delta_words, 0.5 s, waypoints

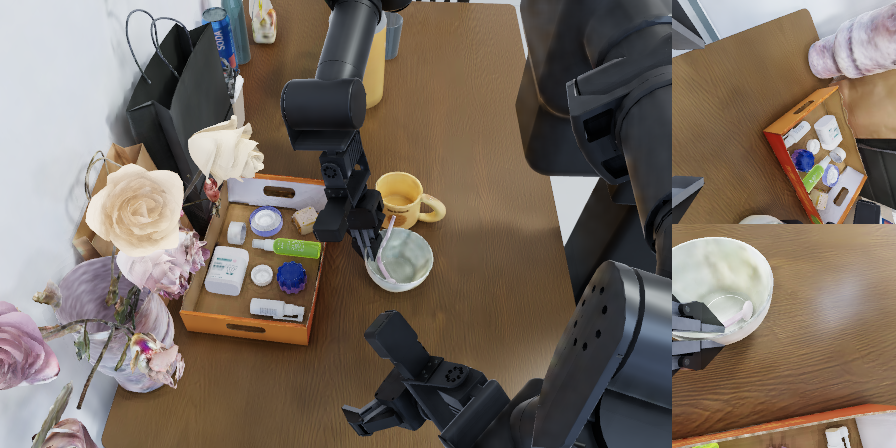R 52 882 624, 24 94 -25, -92 31 26, 7. L 35 799 338, -55 71 44, 62 0 78, 106. Camera 950, -1 79 61, 100 1 0

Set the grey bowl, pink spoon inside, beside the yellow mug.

R right 4 down 10 near 7 tipnear 1 ccw 2 tipright 1 open 23 L right 0 ccw 1 close 1
